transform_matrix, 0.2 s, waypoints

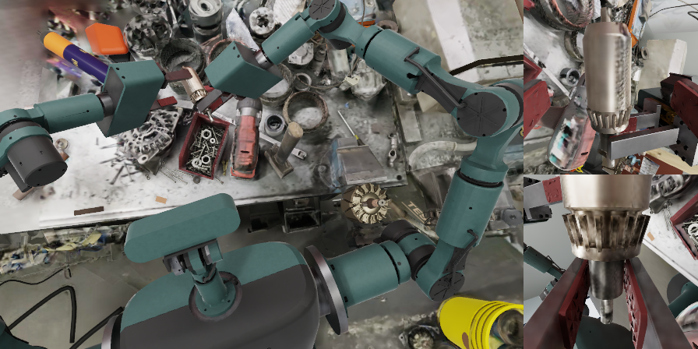R 646 -88 312, -11 81 -58, 7 -57 -82, 19. L 691 -40 332, 26 -78 -57, 11 -56 82, 72. Base. Head 0 51. Camera 362 -74 932, 18 -11 -98, -32 -94 5
right matrix: 0.991 0.071 -0.114 0.646 0.134 -0.574 0.808 -0.088 -0.008 -0.816 -0.578 0.312; gripper: 0.019
left matrix: 0.960 0.105 0.260 0.691 0.274 -0.559 -0.783 -0.040 0.063 0.822 -0.565 0.332; gripper: 0.072
base: 0.000 0.000 0.000
head: 0.000 0.882

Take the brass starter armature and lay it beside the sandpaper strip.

right gripper: 0.000
left matrix: 0.957 0.114 0.265 0.699 0.283 -0.557 -0.781 -0.059 0.059 0.823 -0.566 0.315
base: 0.000 0.000 -0.001
head: 0.000 0.881
